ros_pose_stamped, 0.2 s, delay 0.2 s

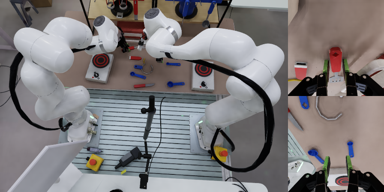R 328 -76 122, -2 -18 -98, 99 -13 0, 37. L 464 140 16, 18 -34 -92, 94 32 7, 32. Camera -303 9 1130, 36 1 -93, 4 -100 1
right_pose: {position: {x: 0.3276, y: -0.0760, z: 0.1225}, orientation: {x: 0.750, y: 0.656, z: -0.067, w: 0.059}}
right_gripper: {position: 0.0374}
left_pose: {position: {x: 0.4641, y: 0.1401, z: 0.0163}, orientation: {x: 0.577, y: 0.794, z: -0.085, w: 0.174}}
left_gripper: {position: 0.0318}

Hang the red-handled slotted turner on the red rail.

right_pose: {position: {x: 0.3276, y: -0.0760, z: 0.1224}, orientation: {x: 0.750, y: 0.656, z: -0.066, w: 0.058}}
right_gripper: {position: 0.0370}
left_pose: {position: {x: 0.4610, y: 0.1402, z: 0.0194}, orientation: {x: 0.590, y: 0.784, z: -0.087, w: 0.173}}
left_gripper: {position: 0.0003}
